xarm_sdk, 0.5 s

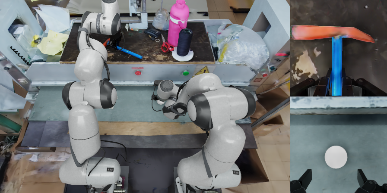R 516 -90 119, 31 0 -95, 0 -100 0, 88. L 773 217 377, 13 7 -99, 88 -47 9, 21. Camera -108 -1 1203, 51 2 -86, 1 -100 -2
right.set_servo_cartesian([515.9, -89.6, 118.8, -179.9, -18.2, 0.0])
right.set_gripper_position(844)
left.set_servo_cartesian([773.0, 216.6, 377.2, 175.0, -7.0, 62.5])
left.set_gripper_position(200)

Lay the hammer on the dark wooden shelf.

right.set_servo_cartesian([533.4, -89.2, 92.5, -179.9, -18.1, 0.1])
right.set_gripper_position(845)
left.set_servo_cartesian([772.7, 217.4, 376.8, 175.1, -6.9, 62.5])
left.set_gripper_position(595)
